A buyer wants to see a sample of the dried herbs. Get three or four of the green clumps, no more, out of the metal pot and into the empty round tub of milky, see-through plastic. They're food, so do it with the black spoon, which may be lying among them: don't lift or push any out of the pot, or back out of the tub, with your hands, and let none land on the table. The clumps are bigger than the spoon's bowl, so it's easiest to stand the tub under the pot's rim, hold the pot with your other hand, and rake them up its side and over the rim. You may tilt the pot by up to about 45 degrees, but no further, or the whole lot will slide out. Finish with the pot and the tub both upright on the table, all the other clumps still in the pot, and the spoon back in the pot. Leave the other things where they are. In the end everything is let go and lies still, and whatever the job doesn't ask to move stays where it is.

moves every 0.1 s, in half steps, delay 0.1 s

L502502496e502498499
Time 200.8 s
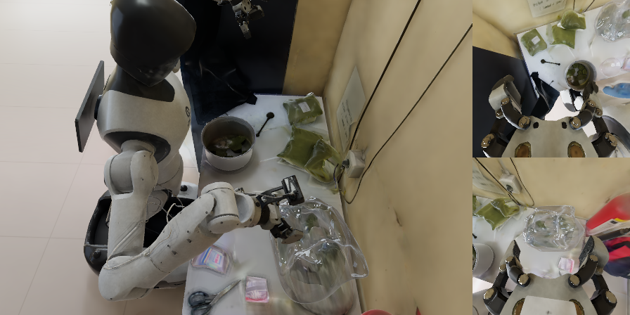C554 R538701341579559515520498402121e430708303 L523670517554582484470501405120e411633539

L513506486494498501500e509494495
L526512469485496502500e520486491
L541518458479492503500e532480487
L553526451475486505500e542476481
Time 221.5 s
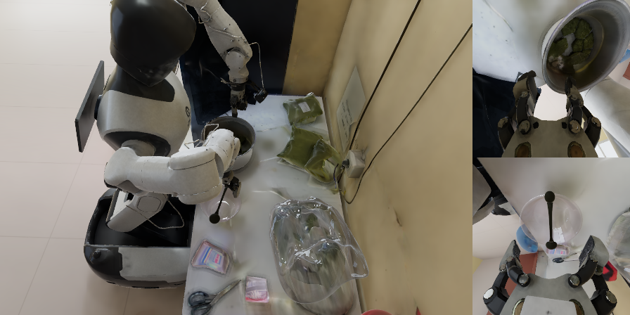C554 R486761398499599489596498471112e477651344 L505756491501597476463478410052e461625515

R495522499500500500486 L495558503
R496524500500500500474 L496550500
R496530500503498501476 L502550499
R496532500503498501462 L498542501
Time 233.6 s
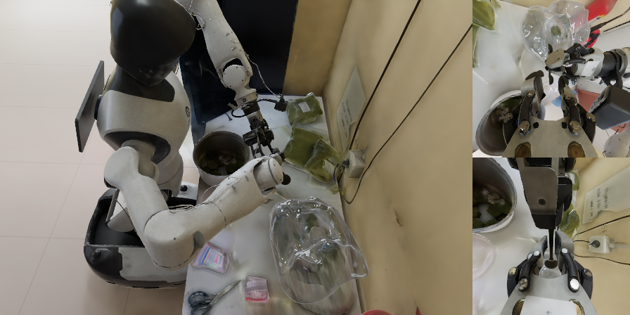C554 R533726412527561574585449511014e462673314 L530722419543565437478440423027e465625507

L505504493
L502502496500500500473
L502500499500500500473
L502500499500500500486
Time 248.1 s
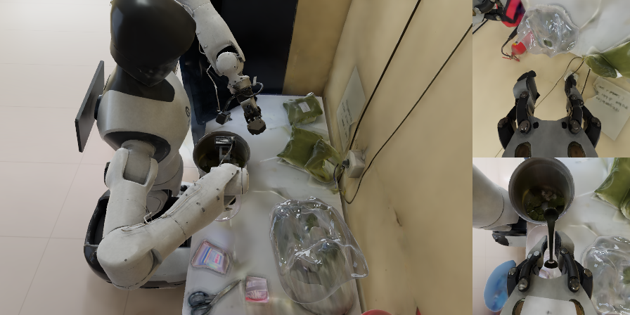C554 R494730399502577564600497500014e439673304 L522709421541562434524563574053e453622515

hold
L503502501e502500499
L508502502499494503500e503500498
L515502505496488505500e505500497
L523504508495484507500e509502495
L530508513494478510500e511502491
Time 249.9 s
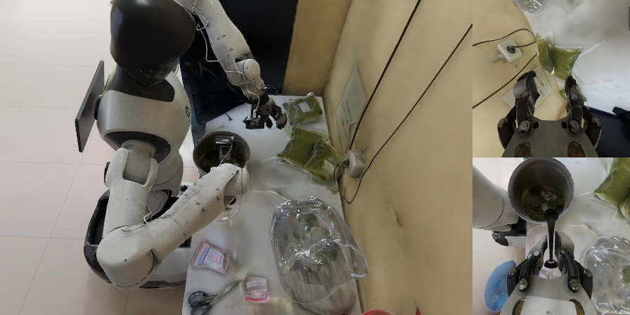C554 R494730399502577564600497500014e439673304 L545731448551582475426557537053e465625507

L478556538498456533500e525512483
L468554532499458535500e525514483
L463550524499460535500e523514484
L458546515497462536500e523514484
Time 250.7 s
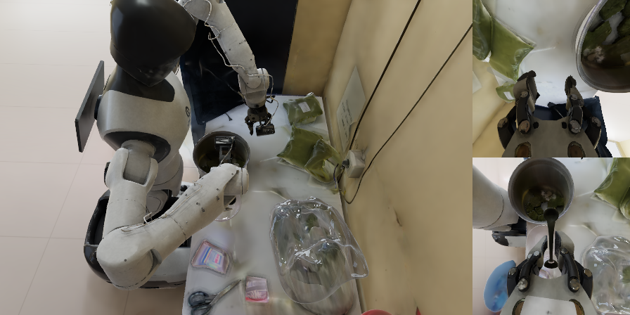C554 R494730399502577564600497500014e439673304 L527751458512599490402510483053e474630501

L456520484496478530500e517514486
L461516483494480526500e515512487
L465512483495482524500e513512490
L470510485496484521500e513510490
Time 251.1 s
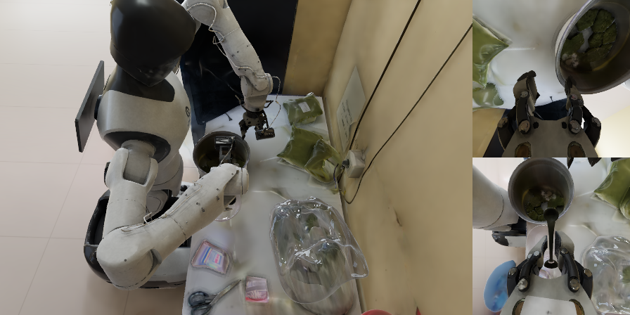C554 R494730399502577564600497500014e439673304 L517755455493599487406489467053e477632499

L477506483496488516500e511510491
L481504488498490513500e508508493
L486504492499492510500e506506494
L493504495499498505500e504504495
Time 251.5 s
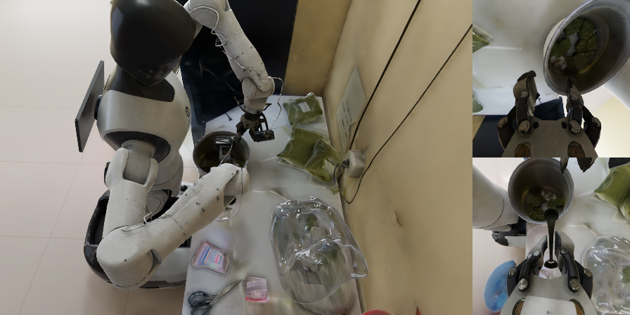C554 R494730399502577564600497500014e439673304 L512756452485597483411479460053e478634498

Le503504498
hold
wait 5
R491502528 L500520500
R484504557 L500542500
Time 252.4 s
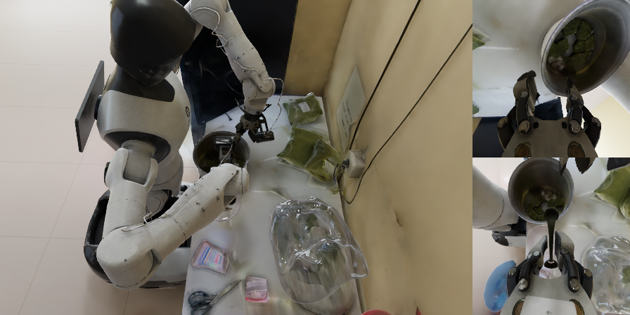C554 R494730401504577564600497498014e441672305 L513758452484597482411478461053e480635497

R479506551 L497538502
R478508550 L497538502501498502495
R478506563 L500544500500498500495
R479506551 L498538501
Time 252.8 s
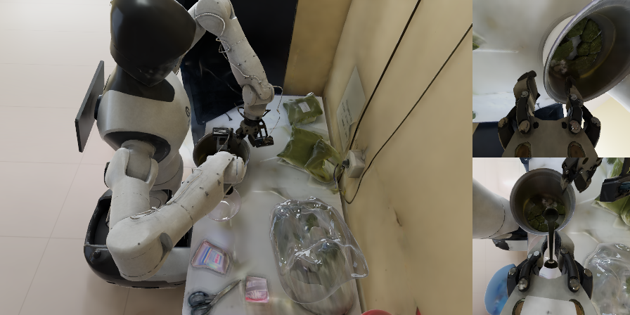C554 R491731413504577564600497498014e447666309 L512766452484597482411478460050e483639496

R479508549500494500490 L498526501
R481506552 L501518502
R478506550 L501516502
R486504529 L500510500
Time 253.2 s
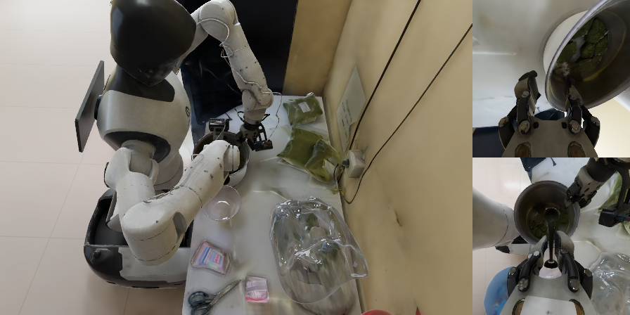C554 R488732422503576565600496500014e455660315 L512771452484597482411478460049e485642495

R488504523 L500504500501500502460
R490504527 L501500502500500500460
R488504528 L500500500500500500464
R490502522 L498500501500500500483
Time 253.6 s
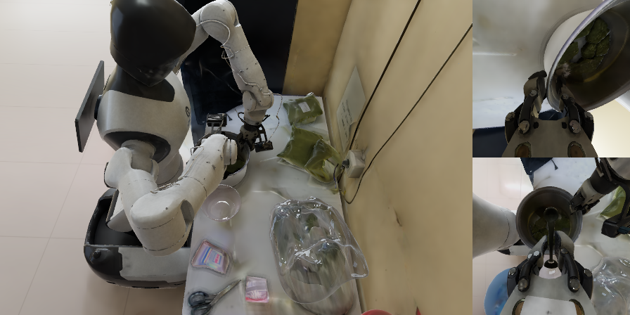C554 R486732427503576564600496500014e459658319 L512771452484597482411478460007e486642494

R491502517 L498500501500500500493
R492502514 L498500501500500500493
R494502513 L498500501500500500493
R494502513
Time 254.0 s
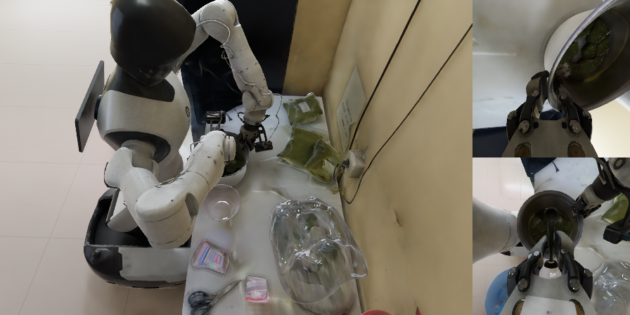C554 R485732430502577564600496500014e461656321 L512771452484597482411478460007e486642494

R495502512
R495502512499498498490
R496502509
R496500505
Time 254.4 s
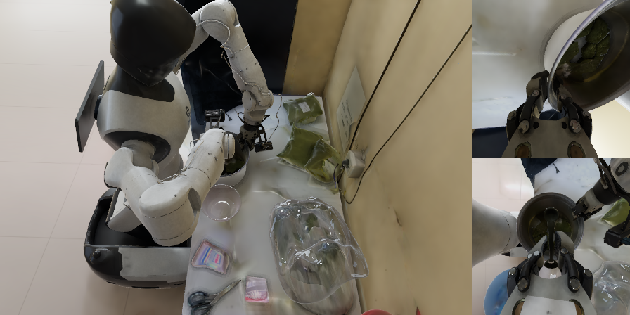C554 R485733432503577564600496501014e463656323 L512771452484597482411478460007e486642494

R497500502
R497500502
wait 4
R499506519514498501490
R499510535526498501490
R504536535520502503490
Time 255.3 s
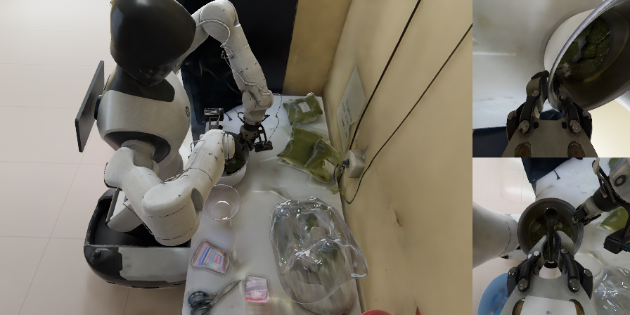C554 R484733436502570571600495502014e466658324 L512771452484597482411478460007e486642495

R506556535510502501490
R504562535504502502490
R503564533504502502490
R504566532505500501490
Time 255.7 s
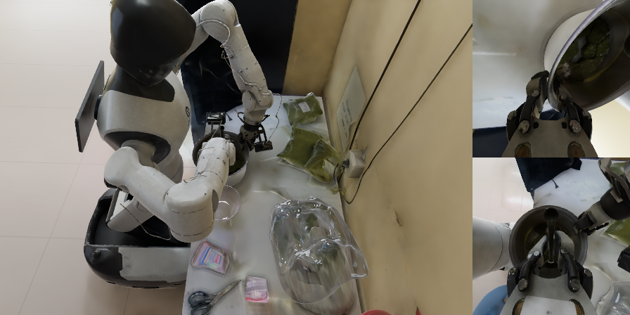C554 R486744443503565576600495500014e475665329 L512771452484597482411478460007e486642495

R504562528
R502566520
R500570516
R500552509
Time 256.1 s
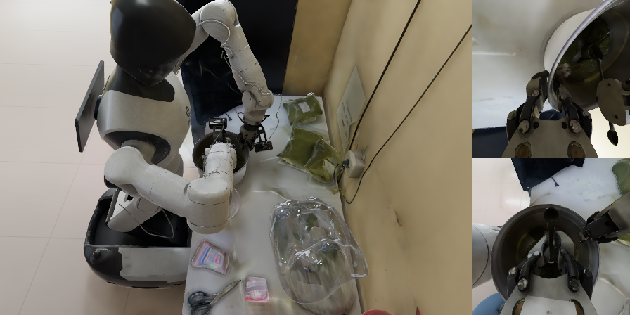C554 R486755448503564577600495500014e483671336 L512771452484597482411478460007e486642495

R499538503
R503538501
R498540497
R499536494
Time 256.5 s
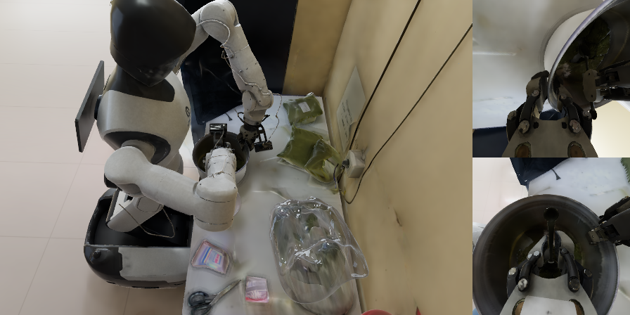C554 R486764449503564577600495501014e486677339 L512771452484597482411478460007e486642495

R490522487
R482512480496502500490e498486501
R481508474491502500490e496476500
R486508471488500500490
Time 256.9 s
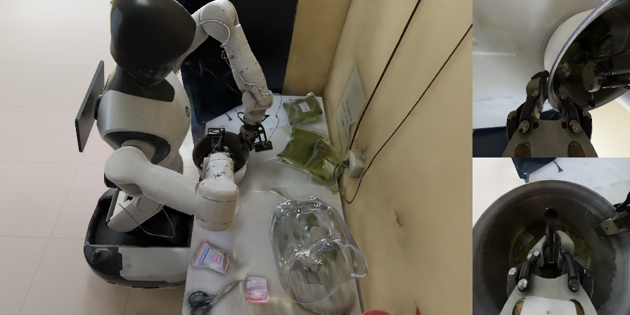C554 R483768446503566575600496500014e487677340 L512771452484597482411478460007e486642495

R492512477477500499490
R497516483465500499490
R498500497464498497490
R500490500464498497490
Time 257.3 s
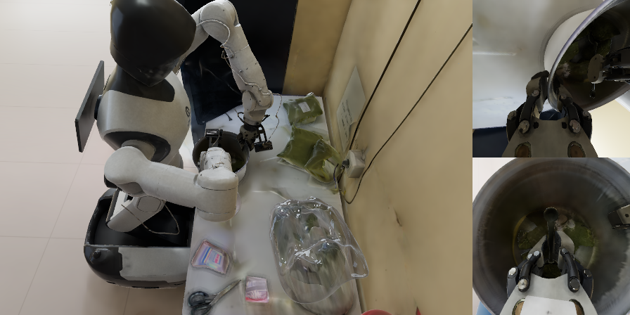C554 R481770442502582558600497500014e487670346 L512771452484597482411478460007e486642495

R505470504468496497490
R507456508471492498490
R508444509477488497490
R507438508481484495490
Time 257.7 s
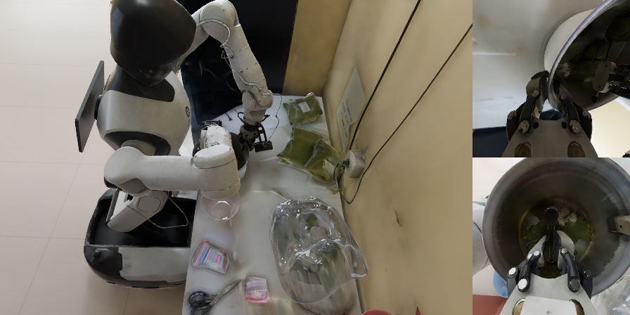C554 R480764442500591540600498505014e487662354 L512771452484597482411478460007e486642495

R508460507490490494490
R510486506
R504500500
R504500500
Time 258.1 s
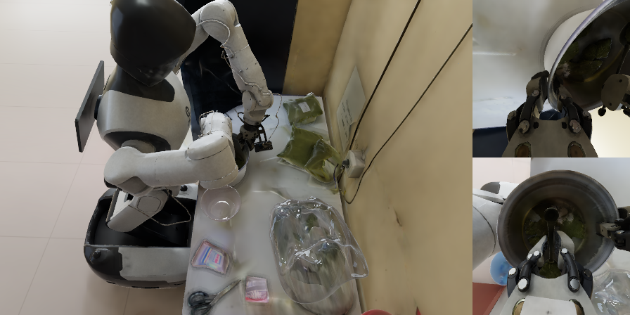C554 R481758443499594535599497511014e485656357 L512771452484597482411478460007e486642495

R504500500
R504500500
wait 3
R499468498500496500490
R498436497500492500490
R502422492504494500490
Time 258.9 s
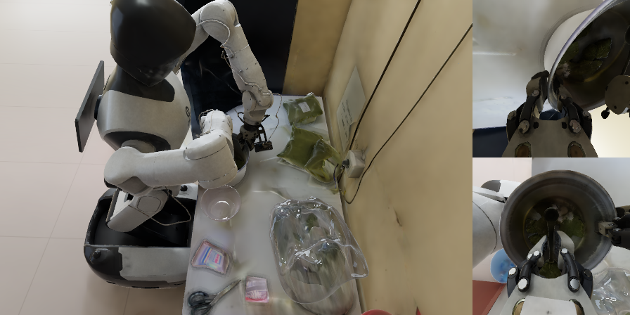C554 R480752443498594534599497514014e483654354 L512771452484597482411478460007e486642495

R504424484507496501490
R507440464512502500490
R509454451516506500490
R507476436517508502490
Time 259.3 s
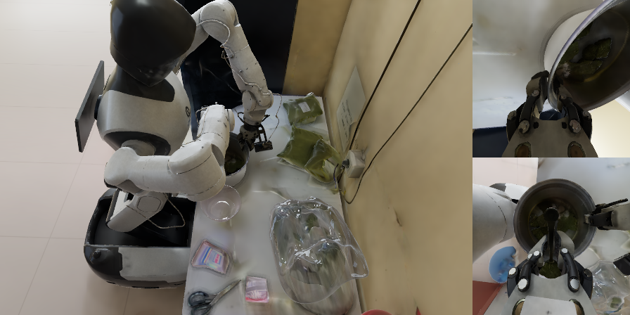C554 R482740436498591540599496514014e474652341 L512771452484597482411478460007e486642495

R508488433517512502490
R505514435520512503490
R504532442524510502490
R496526465515506505490
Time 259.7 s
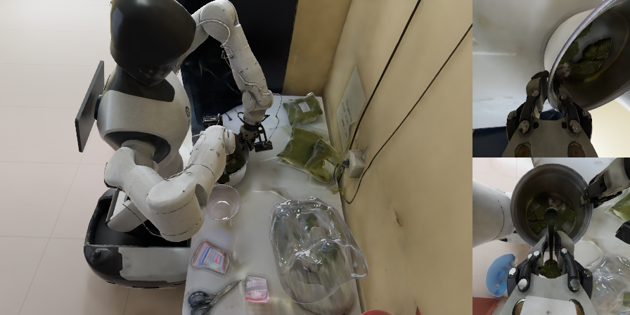C554 R484741424501586551600494508014e465658324 L512771452484597482411478460007e486642495

R496528468515506505490
R501534461523506501490
R497528470516506504490
R494516478522504506490
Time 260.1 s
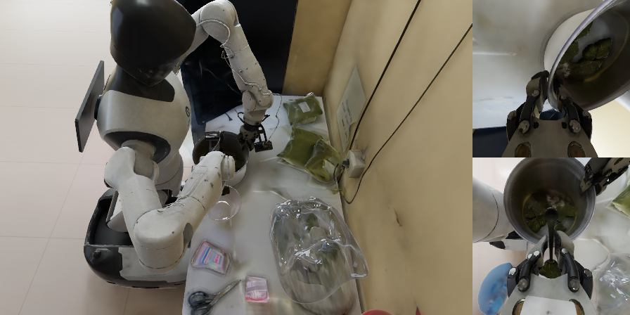C554 R484748416502578562600495503014e454672310 L512771452484597482411478460007e486642495

R497514474535500501490
R500520468540504505490
R499518470538504506490
R501514481523504503490
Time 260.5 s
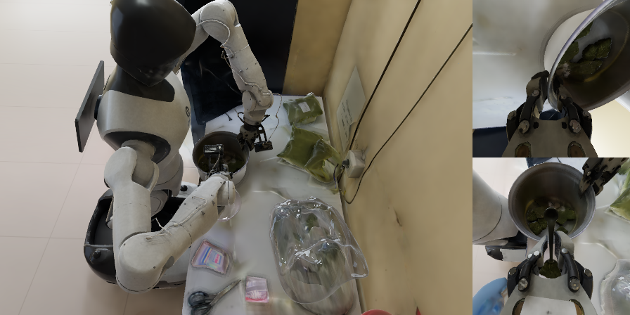C554 R484750411501562578600494503014e443683304 L512771452484597482411478460007e486642495

R500508484521504504490
R497500483526502501490
R500504479524504502490
R499502489514502504490
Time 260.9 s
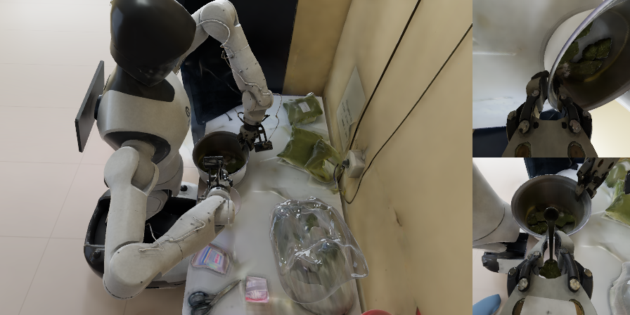C554 R484751407502546589600494501014e436690301 L512771452484597482411478460007e486642495

R500502491511500503490
R499496489516500500490
R499500487517502502490
R499500487517502502490
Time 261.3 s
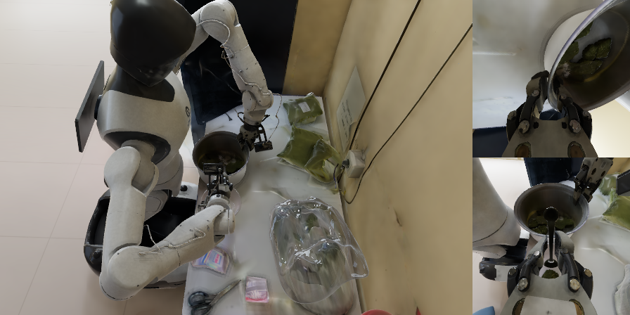C554 R484751405502536593600495500014e434692301 L512771452484597482411478460007e486642495

R499502487514500501490
R500502491506500503490
hold
hold
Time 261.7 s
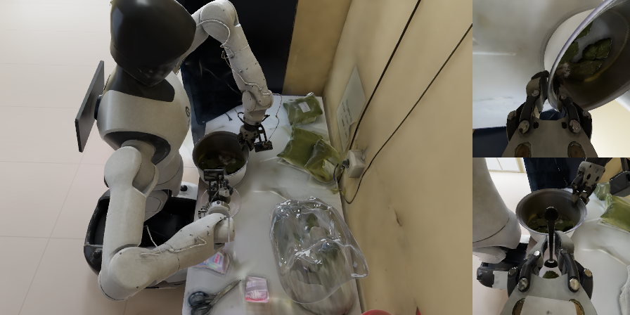C554 R484751403501531595600496500014e433692301 L512771452484597482411478460007e486642495

hold
hold
R498470517484500500490
R498440533467500498490
R499412551468498493490
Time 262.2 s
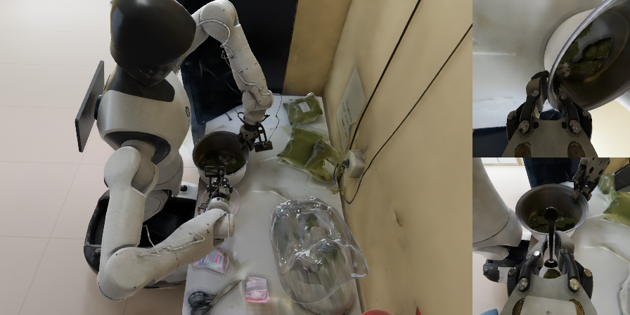C554 R484749405501540591600498499014e433691301 L512771452484597482411478460007e486642495

R498414554471498494490
R496428562472496495490
R497440568474494494490
R494470570479494496490
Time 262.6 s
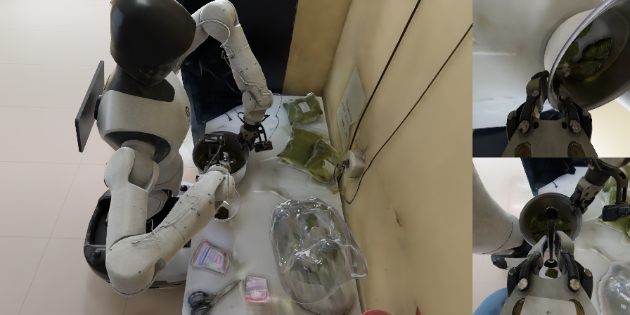C554 R485733417502558581600497499014e441681304 L512771452484597482411478460007e486642495

R495494572482496497490
R492504558486496499490
R491520553493486499490
R492536555496478500490
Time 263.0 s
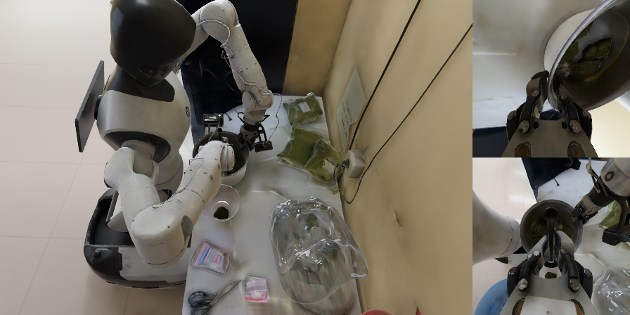C554 R484731432500567574600495505014e461666317 L512771452484597482411478460007e486642495

R488552548499468503490
R486558540504462502490
R489564534504464502490
R489564534506464503490
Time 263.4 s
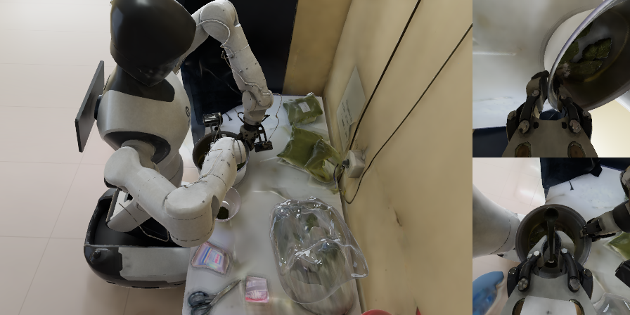C554 R482742440481566572595495530014e475668328 L512771452484597482411478460007e486642495

R490566531505470504490
R492570526502480503490
R493544516501490502490
R494542510
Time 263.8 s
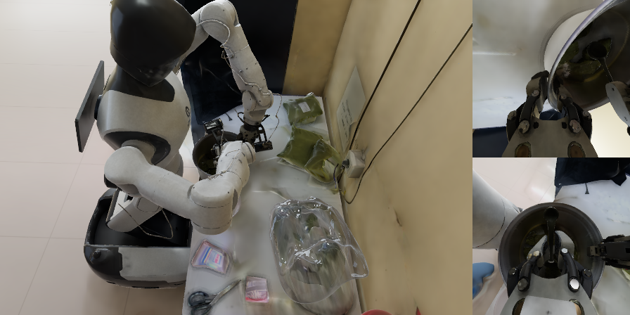C554 R481754445469564570589495544014e484675337 L512771452484597482411478460007e486642495

R496554509
R493556504
R496546500e513510523
R506532494e509494520
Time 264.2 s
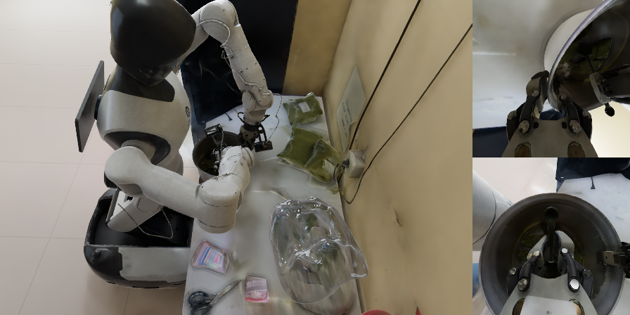C554 R480763446468564570589495545014e487680340 L512771452484597482411478460007e486642495

R514524485496498498490
R520516479490500494490
R521512476487500494490
R515510482477500488490
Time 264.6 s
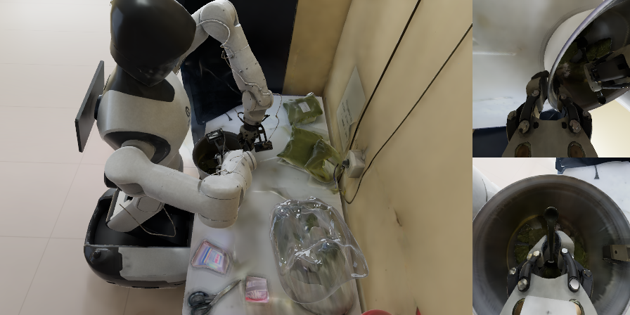C554 R483768443469568566589496546014e489677344 L512771452484597482411478460007e486642495

R510514490467500482490e506444547
R499498498467498482490e504434560
R498490497465498483490
R496468500470506485490
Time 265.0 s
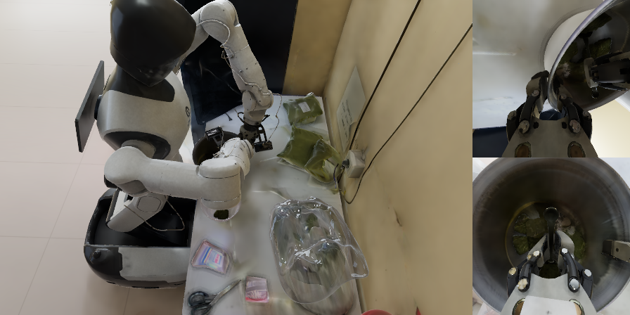C554 R484769441479586547589497545014e488666352 L512771452484597482411478460007e486642495

R494452506474516487490
R490446503479524491490
R489446504483530491490
R492468502493518495490
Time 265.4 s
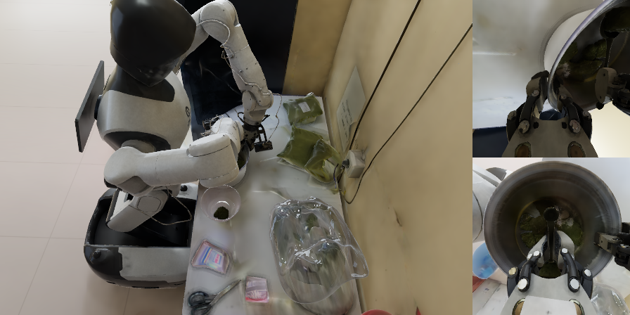C554 R483760442491593536595498531014e485656358 L512771452484597482411478460007e486642495

R494488501
hold
hold
hold
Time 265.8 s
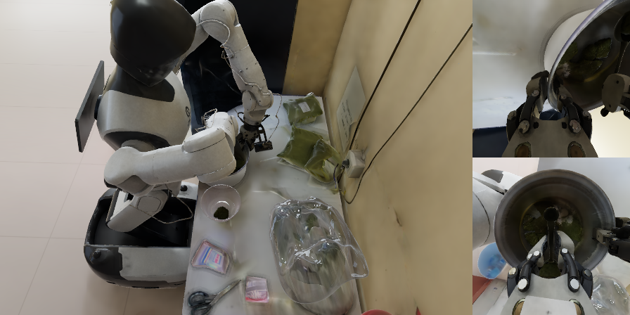C554 R482757443493594534596497527014e482651358 L512771452484597482411478460007e486642495

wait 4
R503470501500510500490
R505440501500520500490
R507426496503516498490
R504430486505508497490
R509442472509506500490
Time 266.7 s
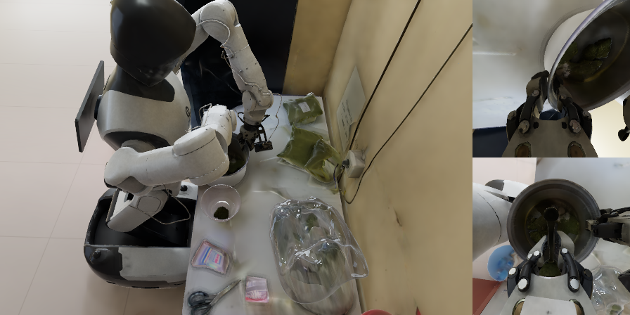C554 R482746442497593536599497517014e478648353 L512771452484597482411478460007e486642495

R515450462512506500490
R523470448516508500490
R529486442519510501490
R526512444523514503490
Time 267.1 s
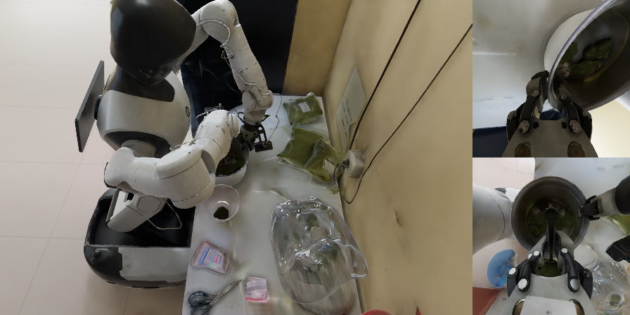C554 R486738431499589547599496511014e469650335 L512771452484597482411478460007e486642495

R523530448526514501490
R511538450528510505490
R506534455531508505490
R503526461535506505490
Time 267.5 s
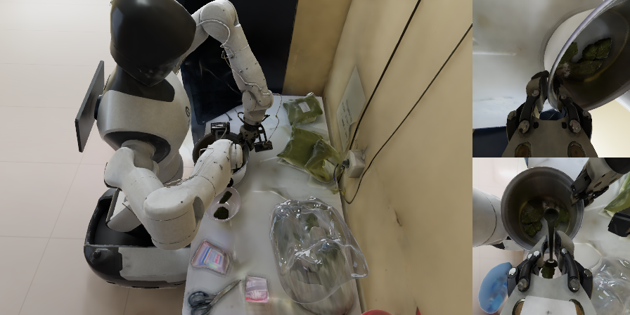C554 R491743421502577564600494504014e461663318 L512771452484597482411478460007e486642495

R499520466537502504490
R499516470537502504490
R502514471534504504490
R503512480520504503490
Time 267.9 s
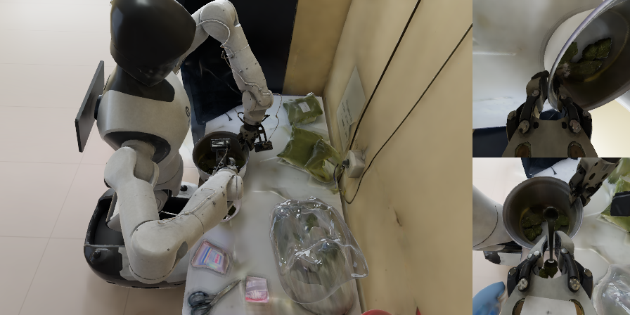C554 R490746415501557582600494502014e451677307 L512771452484597482411478460007e486642495

R502508483518502503490
R500504484522500502490
R504510479520502503490
R502506487513502502490
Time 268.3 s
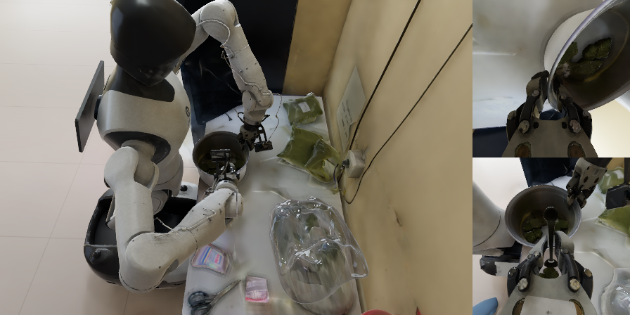C554 R490747412501544590600494502014e446683304 L512771452484597482411478460007e486642495

R502506487510502501490
R500504488514500501490
R501506486515502503490
R500506484515502503490
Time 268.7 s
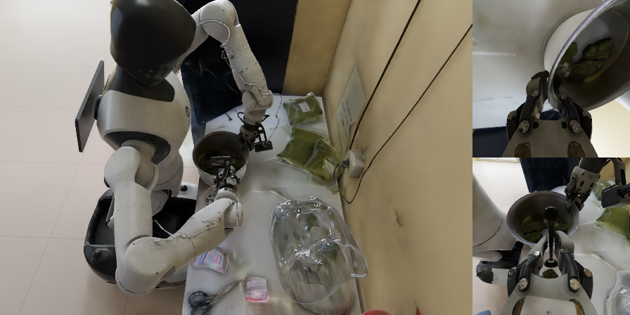C554 R490748410501535594600495501014e444686304 L512771452484597482411478460007e486642495

R500506488512500500490
R501508493
R501504497
hold
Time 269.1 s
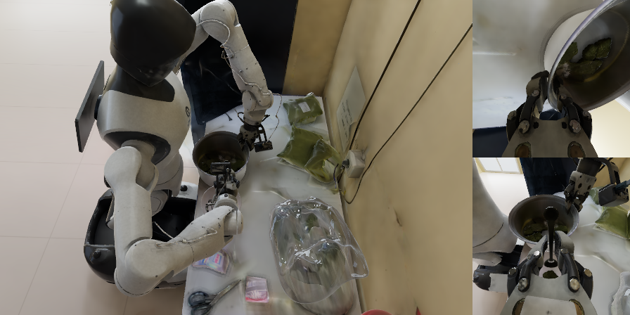C554 R490748408501530595600495500014e444688303 L512771452484597482411478460007e486642495

hold
R502482515484500500490
R501462530468500500490
R493434541466498496490
R492428542468496495490
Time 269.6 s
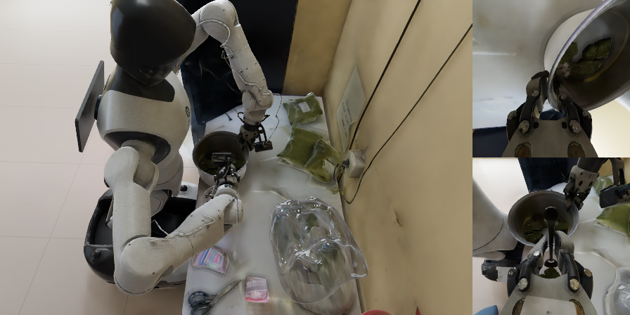C554 R491742413502548588600497499014e445682305 L512771452484597482411478460007e486642495

R486432547472496495490
R486438552472496495490
R482466561477496497490
R484492569482496497490
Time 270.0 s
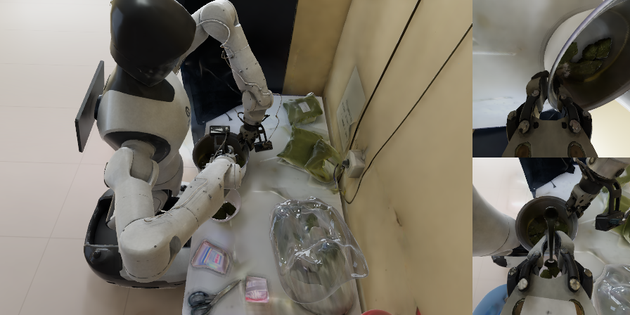C554 R489730424503563578600496500014e452669311 L512771452484597482411478460007e486642495

R481506552487496498490
R487520549496500498490
R491534556503506501490
R486536552504504502490
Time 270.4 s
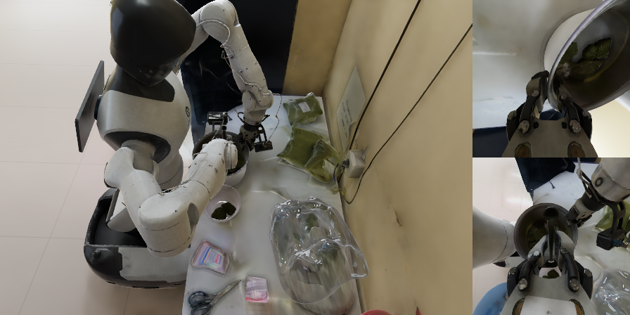C554 R488733435506565576600494497014e464662320 L512771452484597482411478460007e486642495

R487542549510508501490
R492548551513512499490
R486556547514510504490
R488560544513508502490
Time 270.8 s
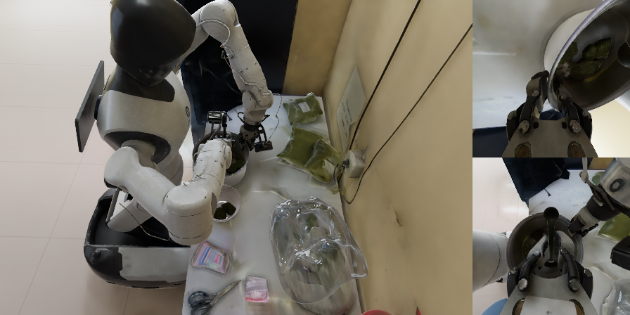C554 R487740444512559580599493490014e474665327 L512771452484597482411478460007e486642495

R493564541511508503490
R491554533508506502490
R494558522
R496568516
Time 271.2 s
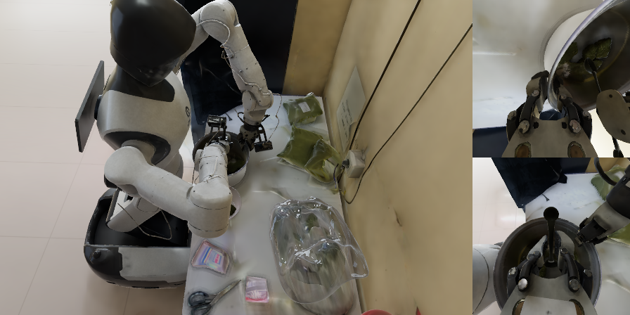C554 R487752452517552584598494484014e484676336 L512771452484597482411478460007e486642495

R498562508
R497548502
R494534501e516506528
R489530504e516500532
